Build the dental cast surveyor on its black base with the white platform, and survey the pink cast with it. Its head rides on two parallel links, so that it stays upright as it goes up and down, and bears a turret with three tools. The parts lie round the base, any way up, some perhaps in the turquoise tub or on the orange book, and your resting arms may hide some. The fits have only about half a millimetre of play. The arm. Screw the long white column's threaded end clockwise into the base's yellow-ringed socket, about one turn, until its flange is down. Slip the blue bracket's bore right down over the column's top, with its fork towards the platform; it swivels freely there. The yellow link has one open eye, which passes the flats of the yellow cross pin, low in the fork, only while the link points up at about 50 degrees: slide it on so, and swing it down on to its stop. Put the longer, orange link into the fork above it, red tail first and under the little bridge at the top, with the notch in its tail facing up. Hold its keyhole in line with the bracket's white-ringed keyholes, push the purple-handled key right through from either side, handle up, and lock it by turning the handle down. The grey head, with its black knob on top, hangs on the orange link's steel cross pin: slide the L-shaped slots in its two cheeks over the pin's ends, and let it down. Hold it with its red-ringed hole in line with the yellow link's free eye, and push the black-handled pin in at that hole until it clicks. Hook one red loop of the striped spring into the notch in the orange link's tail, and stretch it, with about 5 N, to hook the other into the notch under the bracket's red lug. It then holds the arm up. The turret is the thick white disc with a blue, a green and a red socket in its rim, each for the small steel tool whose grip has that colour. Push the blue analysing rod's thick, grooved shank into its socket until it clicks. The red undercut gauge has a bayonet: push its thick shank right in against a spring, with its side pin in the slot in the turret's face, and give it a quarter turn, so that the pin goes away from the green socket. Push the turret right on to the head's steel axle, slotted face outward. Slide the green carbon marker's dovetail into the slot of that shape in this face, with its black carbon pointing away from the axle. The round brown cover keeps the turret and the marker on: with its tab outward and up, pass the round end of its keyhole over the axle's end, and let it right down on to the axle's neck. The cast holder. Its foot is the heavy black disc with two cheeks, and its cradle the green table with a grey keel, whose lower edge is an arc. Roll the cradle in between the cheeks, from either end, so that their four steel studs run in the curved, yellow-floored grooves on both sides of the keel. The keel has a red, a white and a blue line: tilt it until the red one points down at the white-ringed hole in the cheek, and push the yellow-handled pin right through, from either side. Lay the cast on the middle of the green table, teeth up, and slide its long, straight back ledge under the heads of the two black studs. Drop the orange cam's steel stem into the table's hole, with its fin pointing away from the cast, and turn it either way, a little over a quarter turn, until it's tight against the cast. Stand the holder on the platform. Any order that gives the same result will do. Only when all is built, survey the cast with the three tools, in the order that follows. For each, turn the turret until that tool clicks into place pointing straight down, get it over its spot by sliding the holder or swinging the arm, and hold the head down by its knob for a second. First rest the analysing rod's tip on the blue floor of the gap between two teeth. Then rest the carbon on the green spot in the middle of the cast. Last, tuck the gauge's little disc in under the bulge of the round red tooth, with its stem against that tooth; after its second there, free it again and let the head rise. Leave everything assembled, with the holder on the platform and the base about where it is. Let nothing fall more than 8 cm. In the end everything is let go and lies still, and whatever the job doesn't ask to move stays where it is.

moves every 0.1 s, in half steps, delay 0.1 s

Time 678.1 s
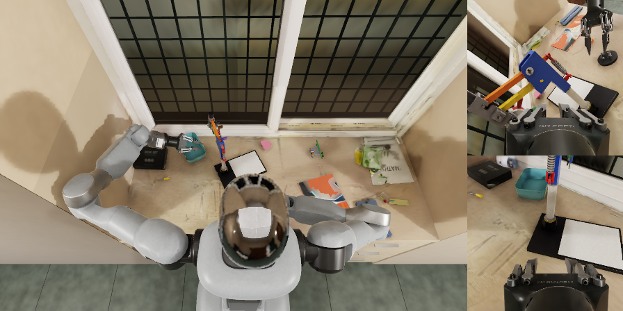C559 R507796381457570556577497563048e631740317 L462765421584552513474561425022e377697325

R554486462486478485500
R546490476489486488500
R543498477488484489500
R551508465480476486500e531392529
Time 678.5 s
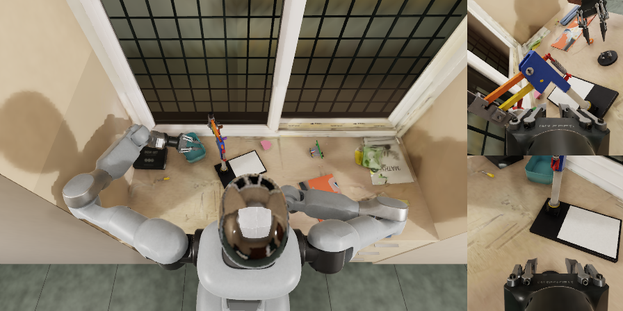C559 R516795374456579543568498573048e638726319 L462765421584552513474561425022e377697325

R550532481486482485500e519414533
R532546503495490489500
R516552494495494494500
R509534497495496497500
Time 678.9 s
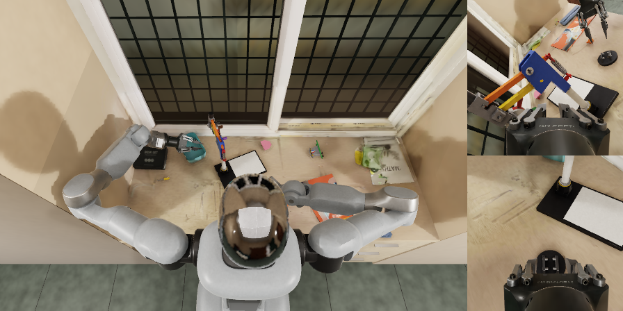C559 R522800370458585532559499580048e641715323 L462765421584552513474561425022e377697325

R504528498e492482526
R500526503e489478534
R501524506
R502520504
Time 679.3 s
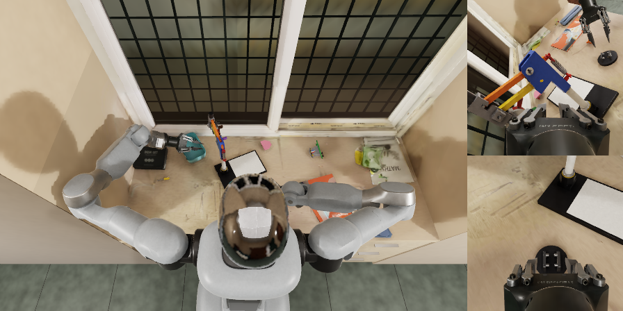C559 R522807369458586529558501582048e640713327 L462765421584552513474561425022e377697325

R500516503
R500516503e489480526
R500514503e487474532
R504512505
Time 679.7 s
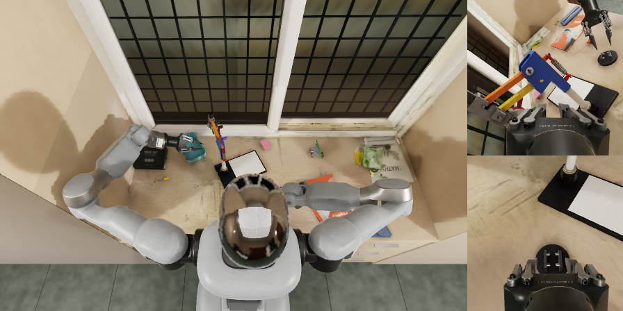C559 R522810369458586529558501581048e638712330 L462765421584552513474561425022e377697325

R503512502
R500508503
R502504501e495490511
Re496488509
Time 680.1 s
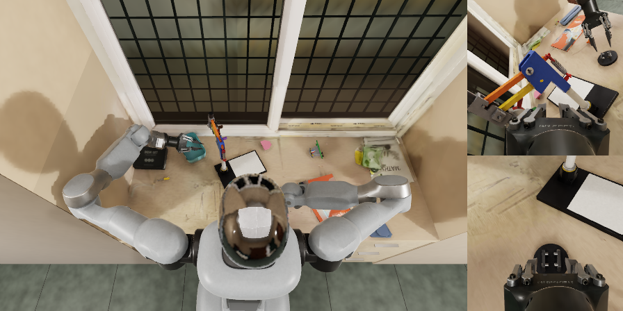C559 R522811370458586529558500582048e637711333 L462765421584552513474561425022e377697325

R503500502
hold
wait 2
R498508503
R497514505500500497500
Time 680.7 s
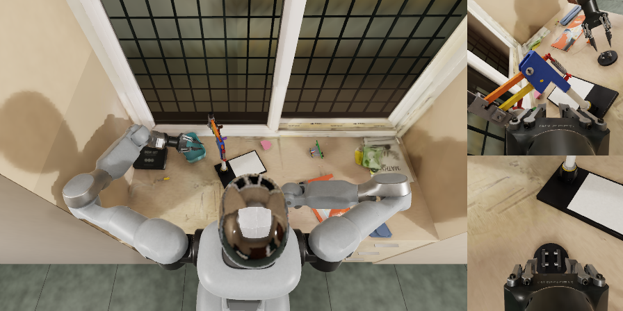C559 R522812370458586529558500582048e637709334 L462765421584552513474561425022e377697325

R498520503
R496520502500498497500e482490529
R498520503e481484531
R498516506
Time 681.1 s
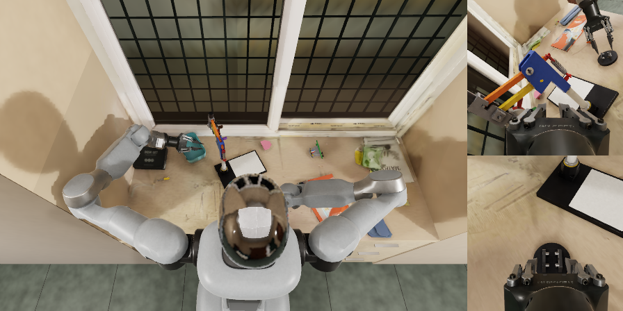C559 R521815370459587529557500582048e634709338 L462765421584552513474561425022e377697325

R499516504
R499510502
R500510500e489490516
R499512502e486488520
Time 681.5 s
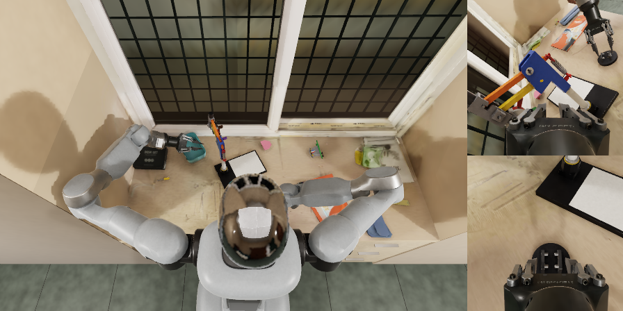C559 R520817371460587529557500582048e632709341 L462765421584552513474561425022e377697325

R499512504
R500512503
R499506502
hold
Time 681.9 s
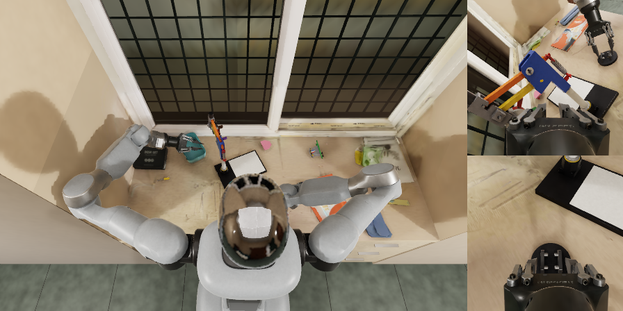C559 R520819371460587529557499582048e630708343 L462765421584552513474561425022e377697325

hold
hold
R501502498500500500460
R500502500500500500460
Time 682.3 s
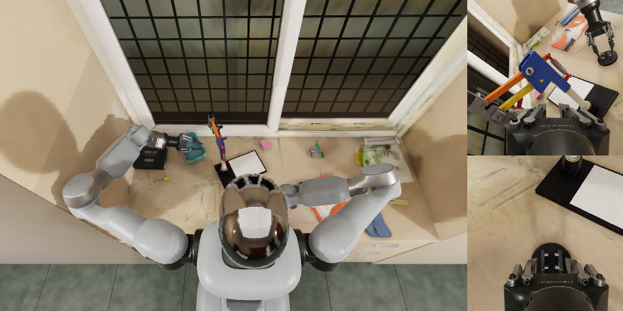C559 R520819371460587529557499582043e630708343 L462765421584552513474561425022e377697325

R502500501500500500463
R500500500500500500465
R500500500500500500465
R500500500500500500465
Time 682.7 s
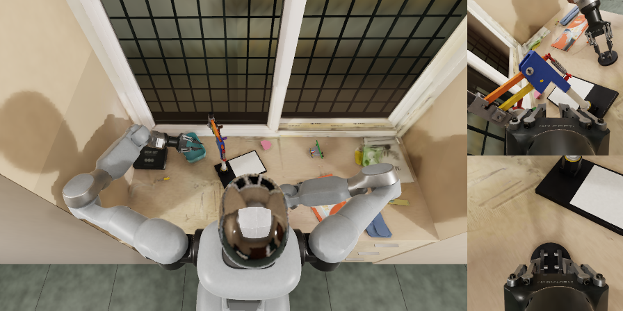C559 R520820371460587529557499582036e630707343 L462765421584552513474561425022e377697325

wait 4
R500472500
R500444500
R495414518502496501490
R493402531503494502490
R487408564504486505490
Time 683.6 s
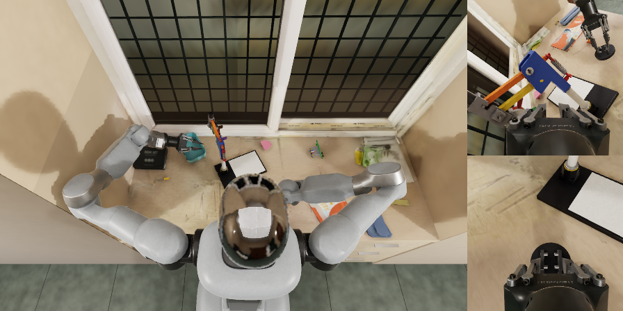C559 R520809372460588527556500583036e632702342 L462765421584552513474561425022e377697325

R484420586502480504490e486422524
R491444601504484501490e472428537
R494462593506484499490
R494474579503484500490
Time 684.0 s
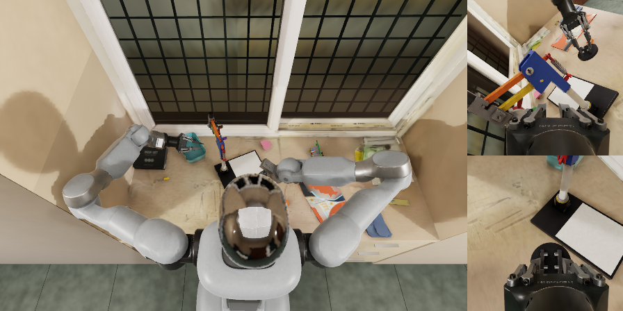C559 R518796386455587522545501589036e630690346 L462765421584552513474561425022e377697325

R497482554503492500490
R494486557503492500490e465458529
R490490564502484501490e454454538
R493484588504482501490
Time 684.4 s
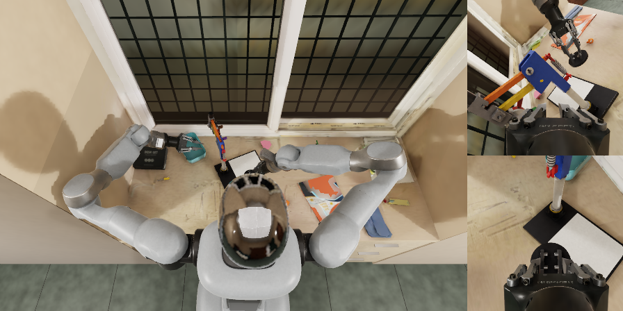C559 R516794394454587518538502592036e625685350 L462765421584552513474561425022e377697325

R501490562503492500490
R496500558503492500490
R489508561500484500490
R490510581502484501490e444502539
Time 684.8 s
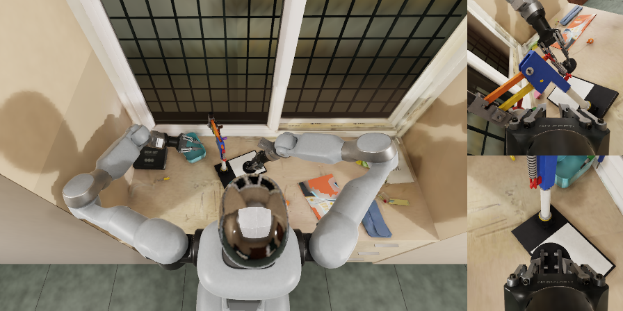C559 R515794407452587513526501596036e617681357 L462765421584552513474561425022e377697325

R497504557502492501490
R500522542503496500490
R495536531500494500490
R495540531500494500490
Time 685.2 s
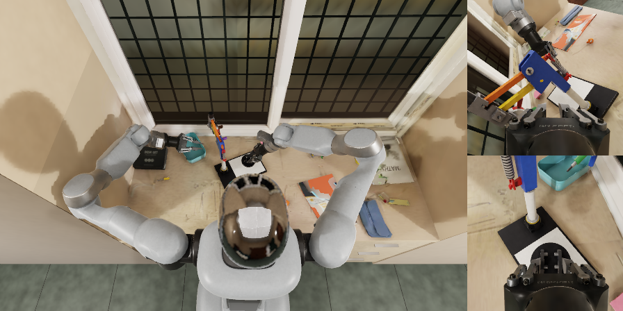C559 R514797417450586510520500598036e609682362 L462765421584552513474561425022e377697325

R497530529500494500490
R499516519
R499512509
R499514504
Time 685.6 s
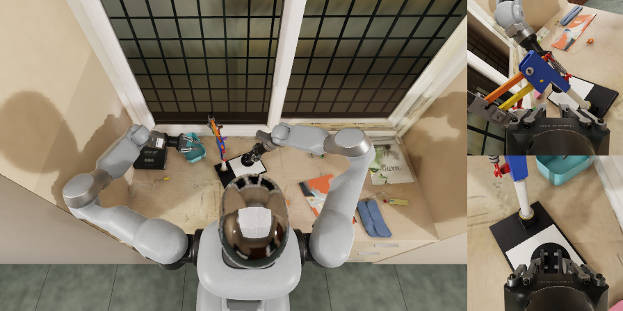C559 R514803421451587508517500599036e604687365 L462765421584552513474561425022e377697325

R499516502e503520500
R498512503e504518498
R496508502
R499508504
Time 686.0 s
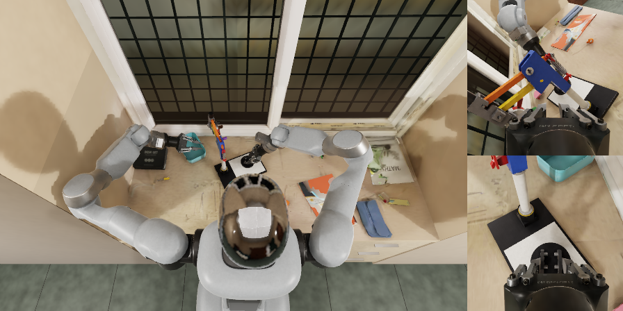C559 R513807420451587508516500599036e604690365 L462765421584552513474561425022e377697325

R499508504
R499508504
R498504503
R498498503
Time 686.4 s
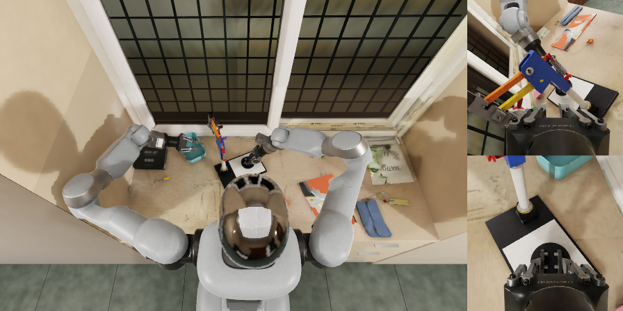C559 R514809421451587508516500599036e604691365 L462765421584552513474561425022e377697325

R497496505
R497494505
R498494503
R496494502
R496494502
R498494503
R498494503
R496494502
R496494502
R498494503
R498494503
R496494502
R498506503
R498516503
R499514502
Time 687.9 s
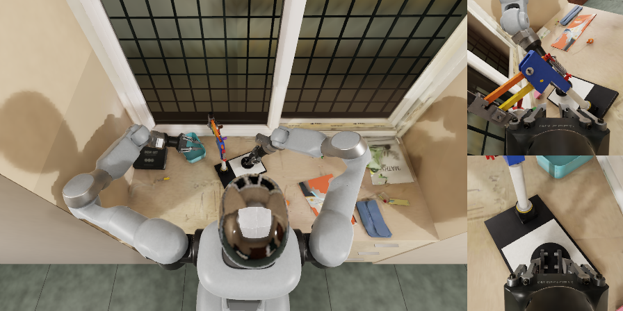C559 R514811421450587508516500599036e603692366 L462765421584552513474561425022e377697325

R499510502502500501490
R498508506
R498510503
R498510503
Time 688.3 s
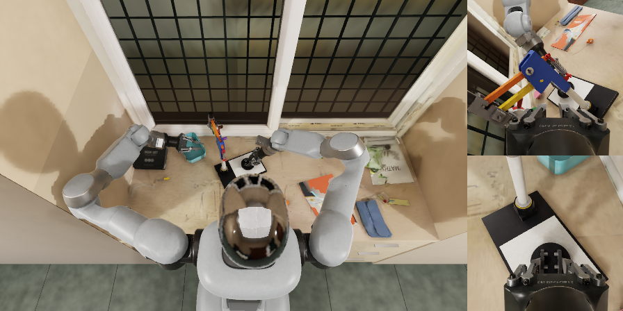C559 R514814421450586508517500599036e603694366 L462765421584552513474561425022e377697325

R498508503
R499506504
R498504503
R498502503
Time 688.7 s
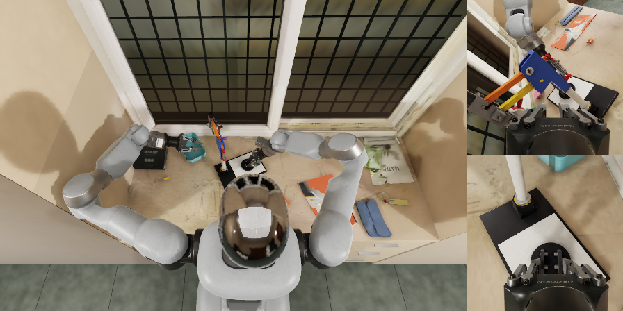C559 R514816421450586508517500599036e602696366 L462765421584552513474561425022e377697325

hold
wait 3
R499500502502500501514
R499500502502500501509
R500500500500500500507
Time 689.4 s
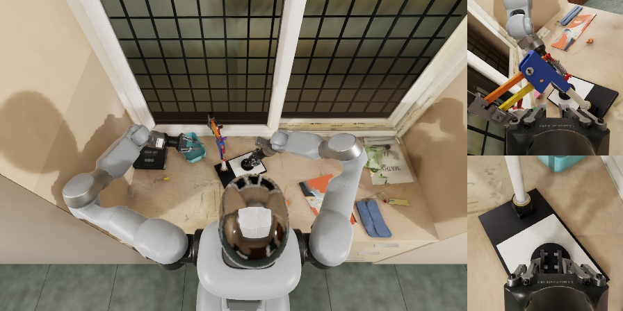C559 R513816421450586509516499599040e602696366 L462765421584552513474561425022e377697325

hold
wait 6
R509484497 L493510483497496505500
R518470495 L486522464492490511500
R524460497 L487520452487484518500
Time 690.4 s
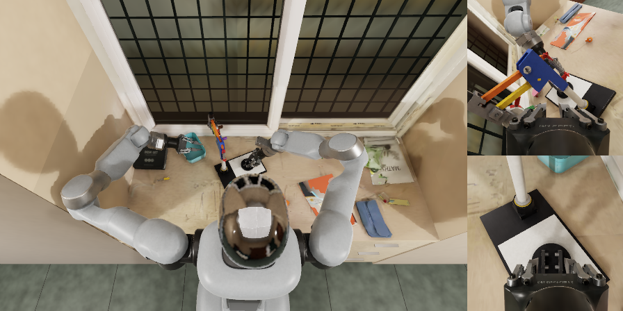C559 R514814421450586509516499599044e603695366 L461766419582555515475558423022e376697323

R524462497 L494512449483482520500
R514476498 L493506454482482522500
R507492497 L488510458482482522500
R502502497e508506496 L482510466482482522500
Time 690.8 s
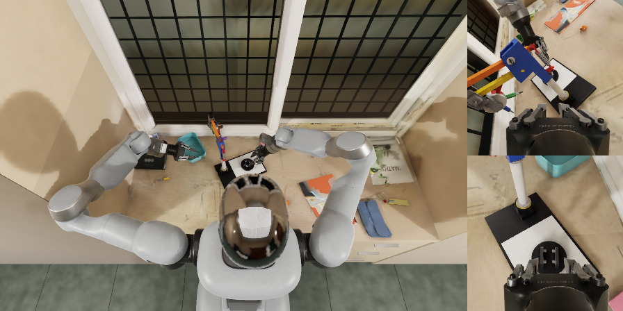C559 R517808421450586509516499599044e607691364 L456770411570569519479545413022e372694313

L475514470481482523500
L467516477483480525505
L460516480484480523505
L455520481482480522500
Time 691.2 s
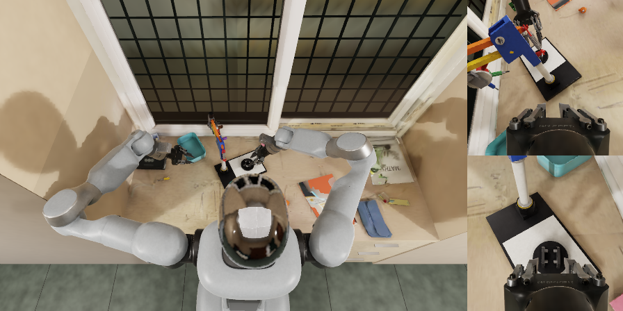C559 R517808420450586509516499599044e607691364 L450774406554582518486530406025e371692310

L447524485481480523500e500510503
L442528489483480525500e503512509
L443530494484480523500
L462520498489488512500
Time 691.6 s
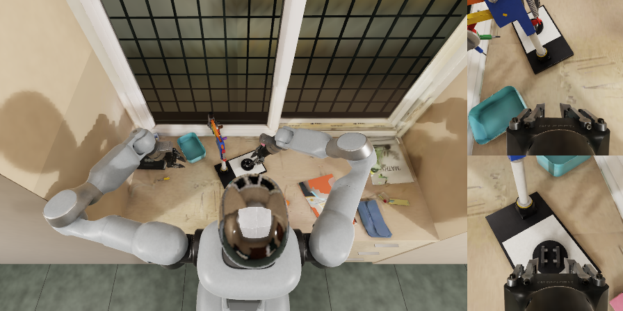C559 R518808420450586509516499599044e607692363 L438779403536592513497516401026e371693310

L461522500490490510500
L446530501489486516500
L447530502489486516500
L449530503488488514500
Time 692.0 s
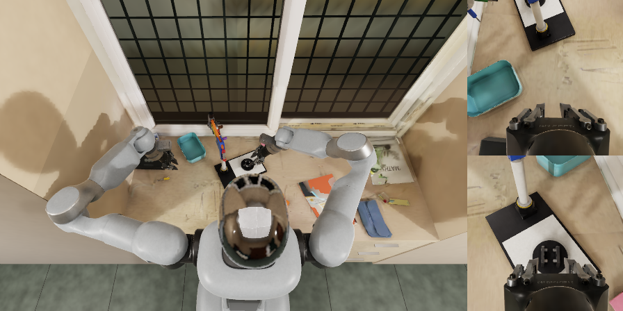C559 R518808420450586509516499599044e607692363 L429784403527596509504509400026e372693313

L441536505488486514500
L435542506490486515500
L438546505491488513500
L442548506490490510500
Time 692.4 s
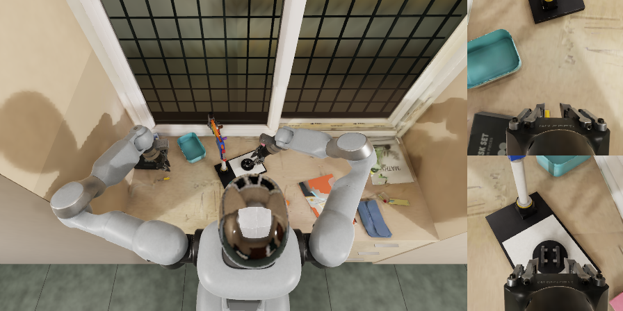C559 R518808420450586509516499599044e607692363 L416792404515599504513502401026e373694317

L444550507491490509500
L454554507495494507500
L467554506497496505500
L478546504
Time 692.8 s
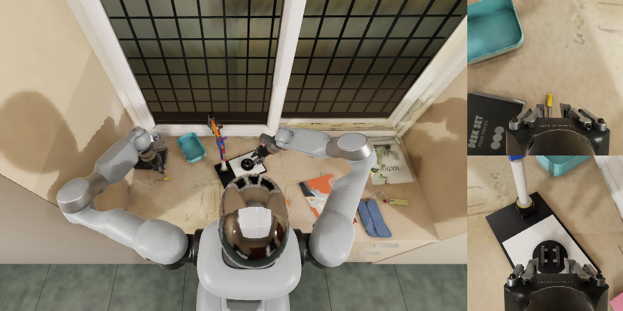C559 R518808420450586509516499599044e607692363 L406802405510599500519498402026e375696321

L484534506
L491528503e504518505
L497526500e504518505
L504522501
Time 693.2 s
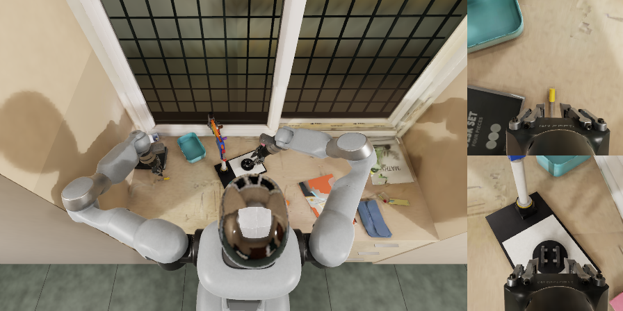C559 R518808420450586509516499599044e607692363 L403809405509600499519497402026e376699323

L503516502
L503514502
L503514502
L503514502
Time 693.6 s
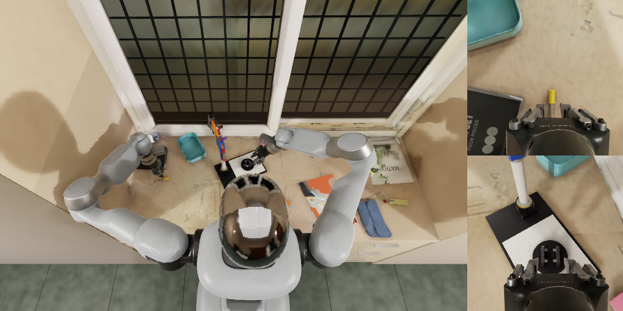C559 R518808420450586509516499599044e607692363 L404811405509600499519497402026e376700324

L502514501
L500512500
L501508498
L503504500
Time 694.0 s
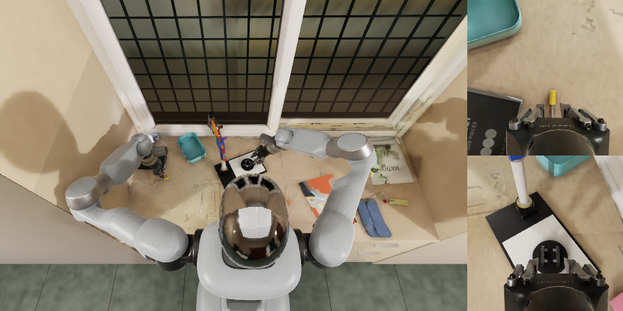C559 R518808420450586509516499599044e607692363 L404814406509600499519497402026e377701324

hold
hold
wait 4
L500508500
L501516498499502502500
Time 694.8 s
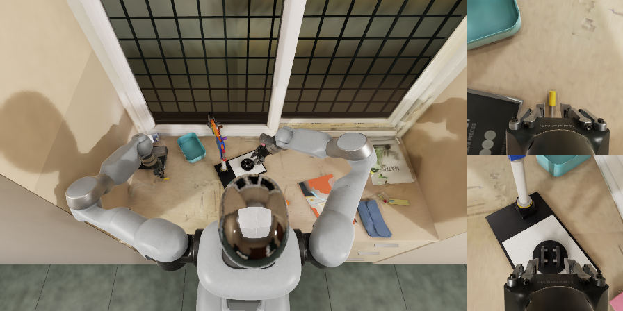C559 R518808420450586509516499599044e607692363 L404814406509600499519497402026e377701324

L500520497
L498520499502504501500
L497520498
L498518496
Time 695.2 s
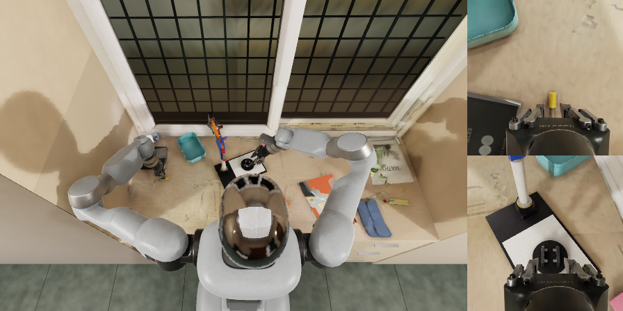C559 R518808420450586509516499599044e607692363 L404818406509600499518498402026e378702326

L498512499
L500510500
L499512502
L500514500
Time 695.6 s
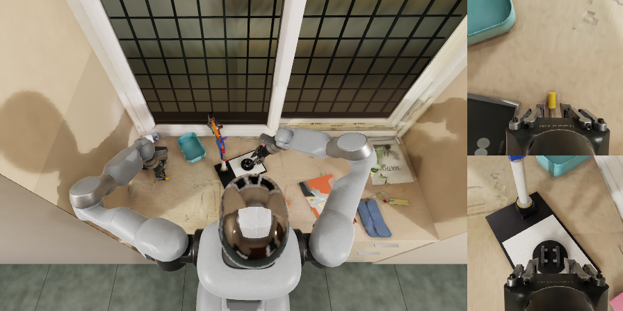C559 R518808420450586509516499599044e607692363 L404821405508600499517498401026e378703326

L500510500
L500506500
L500506500
hold
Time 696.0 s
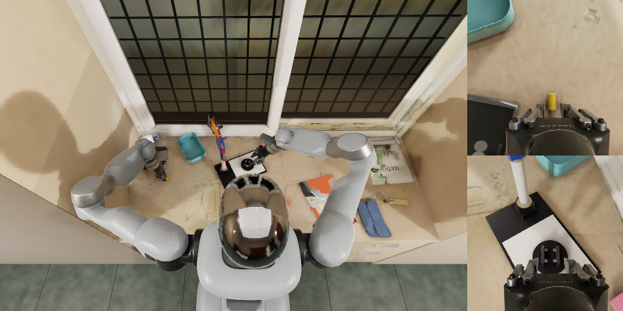C559 R518808420450586509516499599044e607692363 L404823405508600499517498402026e378704327

hold
hold
hold
L499500502500500500474
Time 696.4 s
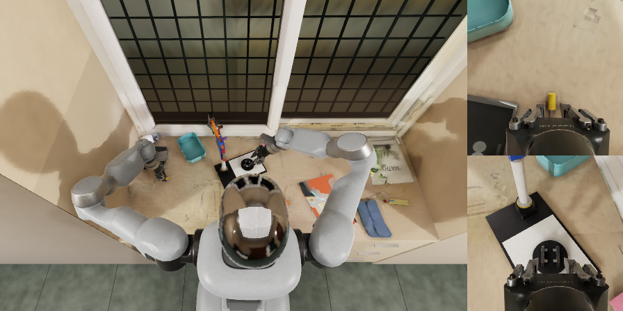C559 R518808420450586509516499599044e607692363 L404823405508600499517498402026e379704327

L499500502500500500474
L500498500500500500483
L500498500500500500490
L500500500500500500490
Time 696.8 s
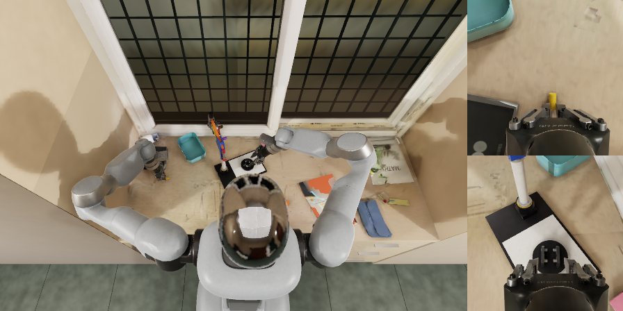C559 R518808420450586509516499599044e607692363 L404823405508600499517498402011e379704327

L500500500500500500490
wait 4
L500470500
L500442500
L513416499500504500490
L528406495500510500490
L561416489501524498490
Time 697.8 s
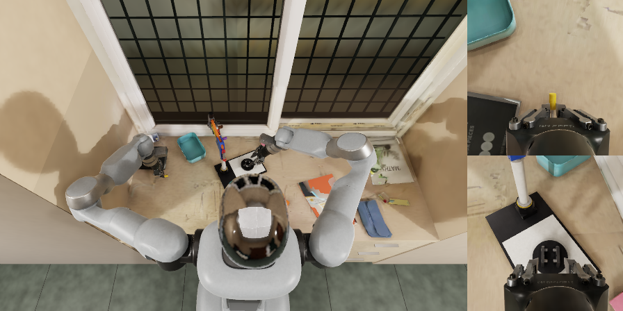C559 R518808420450586509516499599044e607692363 L405812404508600498515497401011e377700324

L583430482501534498490
L588454479500536500490
L579470482502532501490
L567480481500528500490e505506511
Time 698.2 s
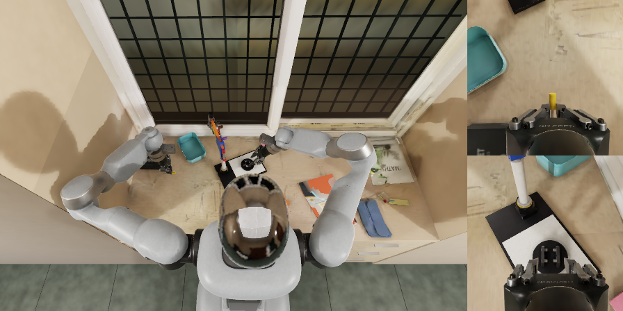C559 R518808420450586509516499599044e607692363 L420799402508600497494498400011e376697324

L564484481498528499490e507506515
L570488483501528498490
L565490484500526500490
L564494481500526500490
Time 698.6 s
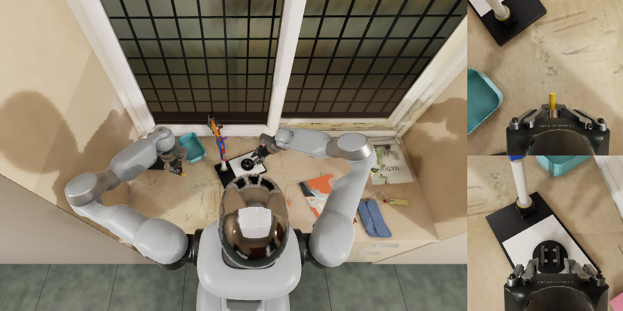C559 R518808420450586509516499599044e607692363 L434796398507600496475498403011e378697328

L567496484500528500490
L561498482500526500490
L561504482500526500490
L564510481500528500490
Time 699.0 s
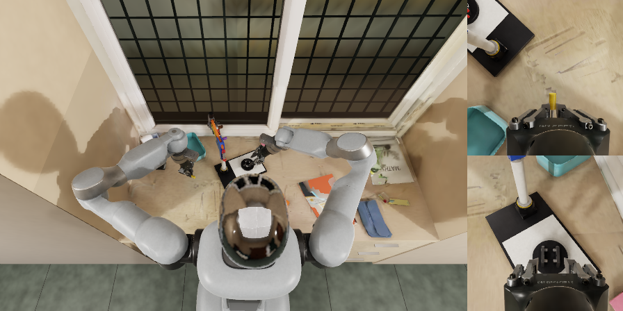C559 R518808420450586509516499599044e607692363 L447796395506600495457498410011e382698334

L561510482500528500490
L559518482499526502490e529496539
L561524482499526502490e533496543
L561526482500526500490
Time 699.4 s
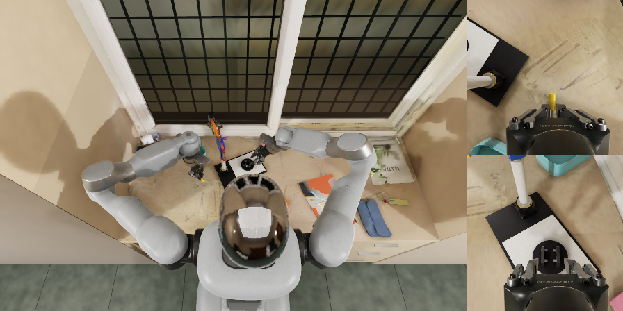C559 R518808420450586509516499599044e607692363 L460799392505600493441497419011e387699341

L545538488500520500490
L534548490500514500490
L523546492500510500490
L516536494500508500490
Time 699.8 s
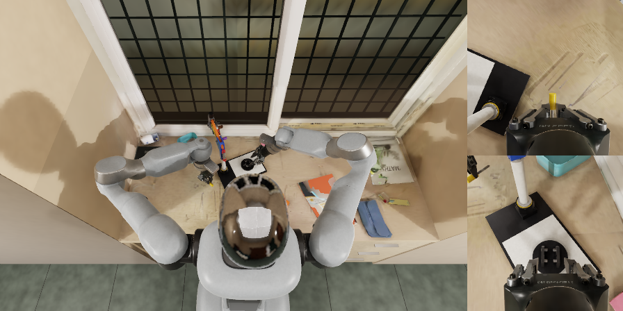C559 R518808420450586509516499599044e607692363 L470807389504600493430498428011e393701347

L508522499
L503520500
L499520502e509498509
L498522499e509496509
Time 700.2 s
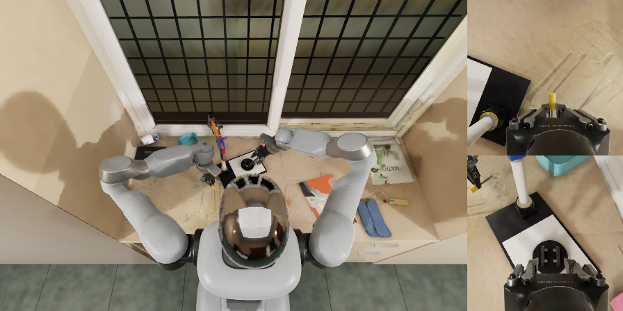C559 R518808420450586509516499599044e607692363 L472812389504600493429498430011e395703349

L497516500
L499512502
L499512502
L499514502
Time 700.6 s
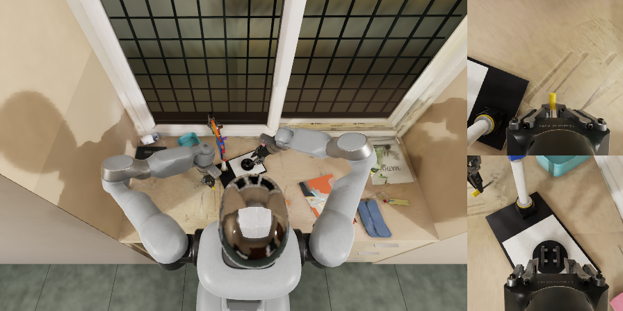C559 R518808420450586509516499599044e607692363 L471815389504600493429498430011e396703350

L499514502
L498510499
L498504499
hold
